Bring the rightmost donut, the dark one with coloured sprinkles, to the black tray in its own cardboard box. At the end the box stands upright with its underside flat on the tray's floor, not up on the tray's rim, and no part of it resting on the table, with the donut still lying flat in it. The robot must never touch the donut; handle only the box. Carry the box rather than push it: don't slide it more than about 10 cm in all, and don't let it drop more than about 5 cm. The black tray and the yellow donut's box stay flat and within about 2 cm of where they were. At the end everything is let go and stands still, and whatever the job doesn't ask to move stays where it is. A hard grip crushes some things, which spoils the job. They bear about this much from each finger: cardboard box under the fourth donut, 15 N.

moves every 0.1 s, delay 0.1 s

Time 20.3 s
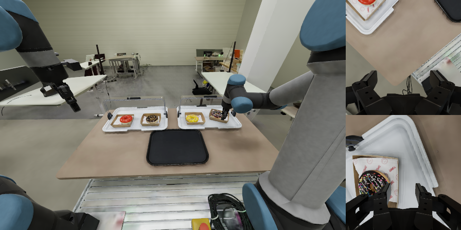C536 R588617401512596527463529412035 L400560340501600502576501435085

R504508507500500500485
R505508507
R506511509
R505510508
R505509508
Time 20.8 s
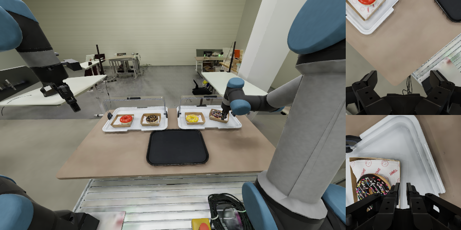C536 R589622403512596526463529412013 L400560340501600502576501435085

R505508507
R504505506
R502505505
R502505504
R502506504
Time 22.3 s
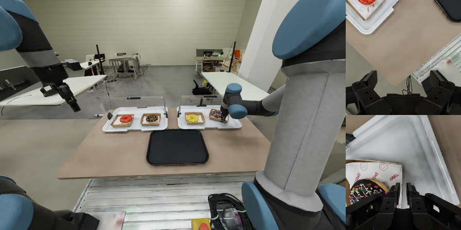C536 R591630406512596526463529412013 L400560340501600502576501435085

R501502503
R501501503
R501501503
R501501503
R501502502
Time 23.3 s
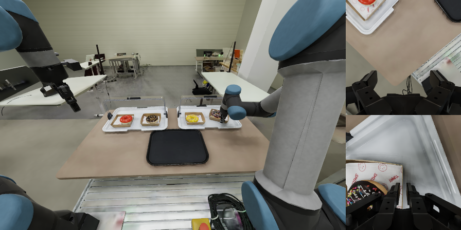C536 R591632407512596526463529412013 L400560340501600502576501435085

R501500502
R501499501
hold
hold
R501499501501500500491
R501499501501500500491
R500500500500500500492
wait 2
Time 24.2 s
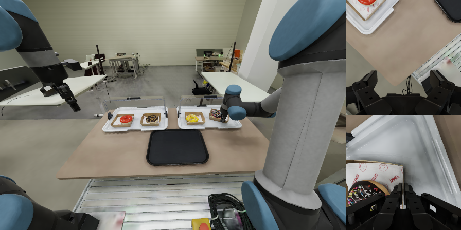C536 R592632408512596527463529412004 L400560340501600502576501435085

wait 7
R500497500
R500495500
R499488497
R498483495
R494477485
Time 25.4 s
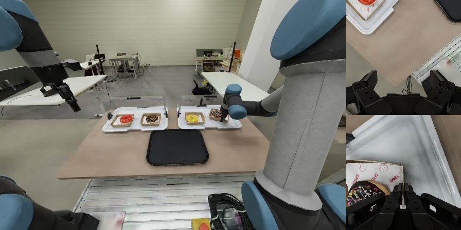C536 R591630407512596526463529412004 L400560340501600502576501435085

R491477476
R493485481
R497493492
hold
hold
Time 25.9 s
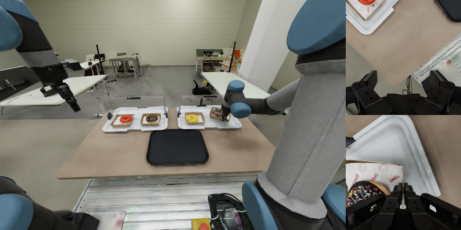C536 R589624401512596527463529412004 L400560340501600502576501435085

hold
R499499495
R497499489
R496499484
R495499484
R495499484
R495499485
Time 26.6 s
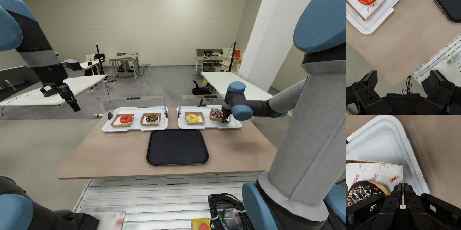C536 R588624395512596527463529412004 L400560340501600502576501435085

R496499485
R496499486
R496499486
R495499486
R495499485
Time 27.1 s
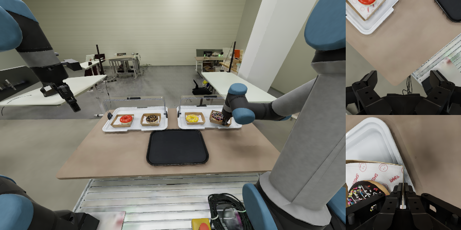C536 R586624388512596526463529412004 L400560340501600502576501435085

R495499484
R496499484
R496499484
R495499485
R496500486
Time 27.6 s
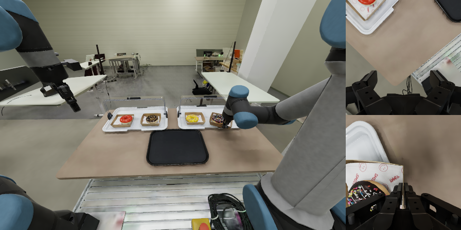C536 R584624381512596527463529412004 L400560340501600502576501435085

R495500486
R495499486
R494499485
R494499485
R494500485
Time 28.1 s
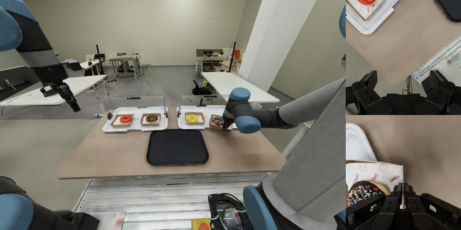C536 R581624374512596527463529412004 L400560340501600502576501435085

R494499485
R494499485
R495499486
R493500488
R491500488
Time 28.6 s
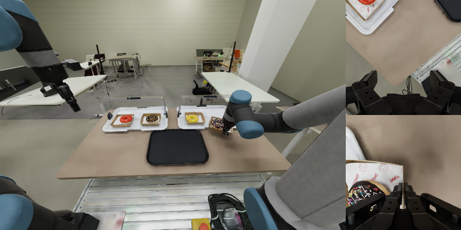C536 R579624368512596527463529412004 L400560340501600502576501435085

R489499488
R489499488
R489500488
R489500487
R489500487
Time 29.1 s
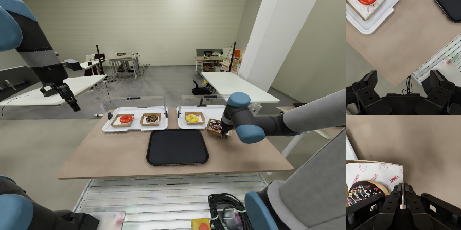C536 R574624362512596527463529412004 L400560340501600502576501435085

R490500489
R489500491
R487500492
R485500492
R485500492
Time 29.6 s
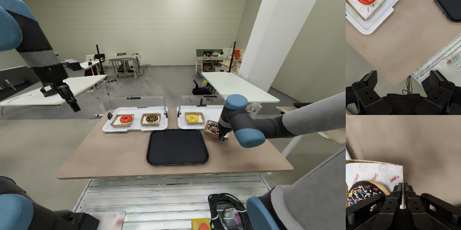C536 R569624358512596527463529412004 L400560340501600502576501435085

R486500493
R485500493
R485500494
R487500494
R487500496
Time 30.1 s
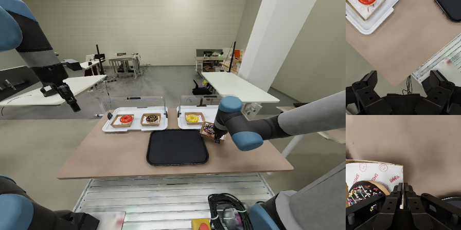C536 R562624354512596527463529412004 L400560340501600502576501435085

R486500496
R484500497
R484500496
R484500497
R484500496
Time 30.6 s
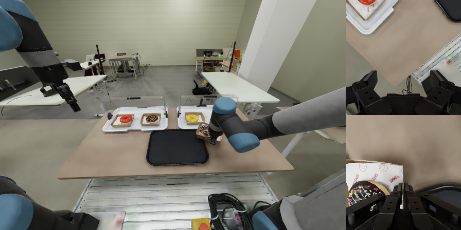C536 R556624352512596527463529412004 L400560340501600502576501435085

R484500497
R485500497
R485500497
R485500497
R484500497
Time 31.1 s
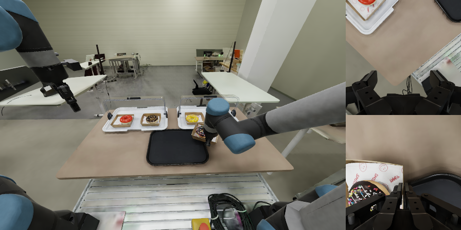C536 R549624350512596527463529412004 L400560340501600502576501435085

R484500497
R484501496
R484501496
R484501496
R485500497
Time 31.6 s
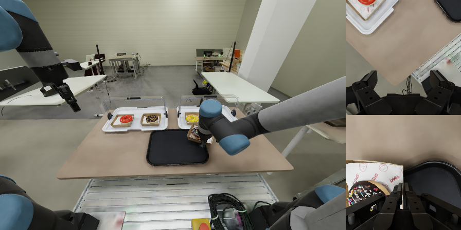C536 R542624348512596527463529412004 L400560340501600502576501435085

R485500497
R485500497
R484500497
R484501497
R484501497
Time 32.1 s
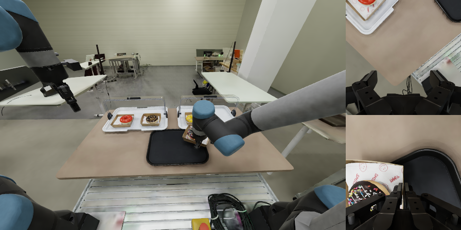C536 R535624346512596527463529412004 L400560340501600502576501435085

R484501496
R484500496
R485500497
R485500497
R485501497
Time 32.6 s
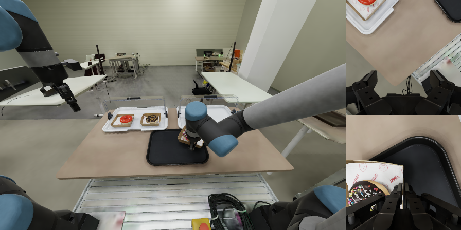C536 R528624344512596527463529412004 L400560340501600502576501435085

R484501496
R483501496
R483500496
R483500497
R484501497
